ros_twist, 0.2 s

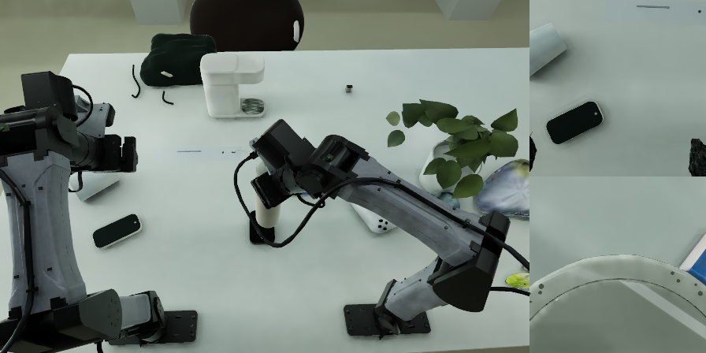R 248 -2 235, 42 28 -86, 57 -82 1, 63. L 273 327 307, 48 1 -88, 2 -100 0, 94. Camera -118 35 826, 55 -3 -83, -4 -100 2

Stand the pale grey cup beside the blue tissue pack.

right_twist: {linear: {x: 0.120, y: 0.034, z: 0.000}, angular: {x: 0.02, y: -0.01, z: 0.02}}
right_gripper: {position: 0.022}
left_twist: {linear: {x: 0.000, y: 0.000, z: 0.000}, angular: {x: 0.00, y: 0.00, z: 0.00}}
left_gripper: {position: 0.094}
